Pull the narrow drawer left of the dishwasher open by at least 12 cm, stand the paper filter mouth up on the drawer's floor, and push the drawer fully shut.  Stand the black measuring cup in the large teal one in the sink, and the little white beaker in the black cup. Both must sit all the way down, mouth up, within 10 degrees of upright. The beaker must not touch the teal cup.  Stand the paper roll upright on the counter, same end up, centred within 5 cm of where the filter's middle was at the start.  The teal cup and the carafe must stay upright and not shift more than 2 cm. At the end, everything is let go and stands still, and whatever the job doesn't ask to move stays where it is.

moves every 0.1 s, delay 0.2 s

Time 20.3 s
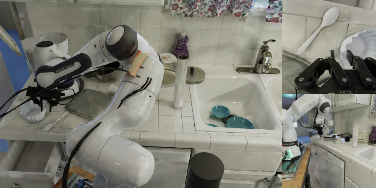C538 R386722497482598497402482495036e493615442

R500501496500500500483
R501501497500500500492
R502501497500500500494
R502501497500500500494
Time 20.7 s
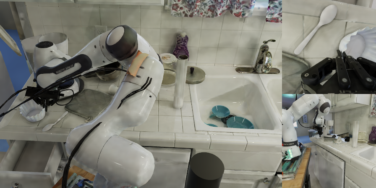C538 R385722498481598499402481496006e493615442

R503501497500500499494
R503501498
R503501498
R503501498
R503501498
R503489498
R503477498
R503465498
R504455499
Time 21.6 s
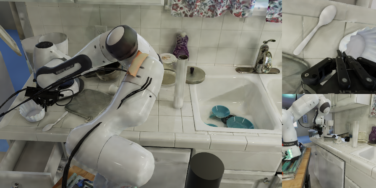C538 R384722498480598499402480496006e494615442

R506462499
R507473499
R507484498
R506489498
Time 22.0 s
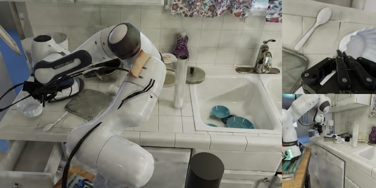C538 R384714498479598501402479496006e495612441

R505490498
R505490499
R504490500
R503492501
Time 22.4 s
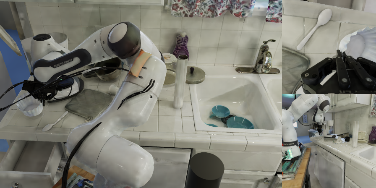C538 R384713497480598500402480497006e495611440

R502495501
R501498501
hold
hold
